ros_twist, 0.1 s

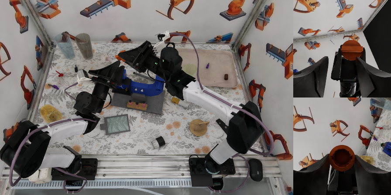R 343 74 359, 62 78 1, 31 -24 -92, 42. L 323 100 326, 89 -30 34, -28 24 93, 50. Camera -172 7 954, 49 -2 -87, -1 -100 2

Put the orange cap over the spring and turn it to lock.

right_twist: {linear: {x: 0.000, y: 0.000, z: 0.000}, angular: {x: 0.00, y: 0.00, z: 0.00}}
right_gripper: {position: 0.000}
left_twist: {linear: {x: 0.023, y: -0.008, z: 0.017}, angular: {x: 0.00, y: 0.00, z: 0.05}}
left_gripper: {position: 0.050}
